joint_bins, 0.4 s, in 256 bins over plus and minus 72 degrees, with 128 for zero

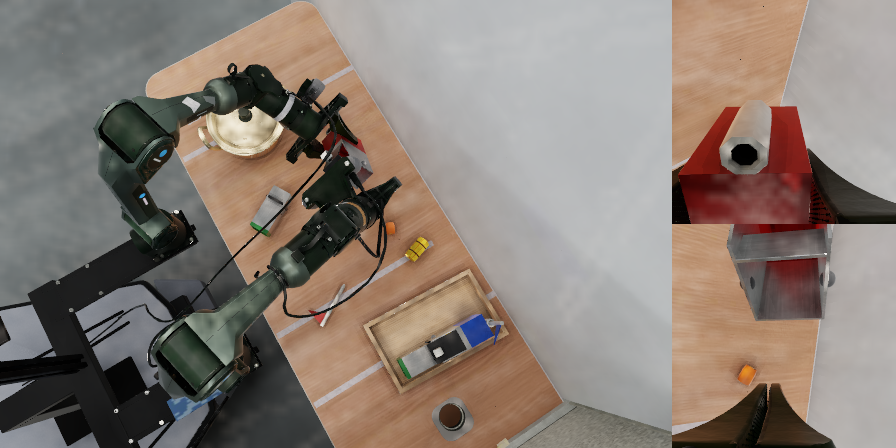R joints 14 91 -71 2 46 -85, 380 -37 178, 45 17 -88, 88 11 47, 0. L joints 16 103 -58 -72 56 -20, 401 101 130, 50 -66 -56, 82 15 56, 48. Camera 213 -201 1102, 10 18 -98, 87 -49 0

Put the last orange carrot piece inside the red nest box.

119 140 120 137 138 138 74 130 125 129 131 128 129 8
